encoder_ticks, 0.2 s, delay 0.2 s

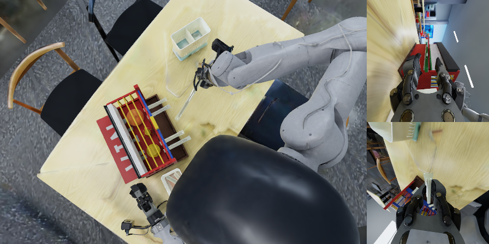R joints -45 -6 29 -130 115 38 -53, 340 -308 169, 37 0 -93, -91 -17 -37, 10. L joints 120 -95 -90 -91 4 -39 -18, 299 155 98, 95 -30 -1, 1 0 100, 33. Camera 196 -3 1179, 10 -13 -99, -80 -60 0
1537,1977,2381,567,3359,2481,1441,10,3413,965,1027,1013,2092,1607,1839,33

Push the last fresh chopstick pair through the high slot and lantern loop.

1534,1946,2383,569,3564,2366,1340,5,3413,965,1027,1013,2092,1607,1839,33
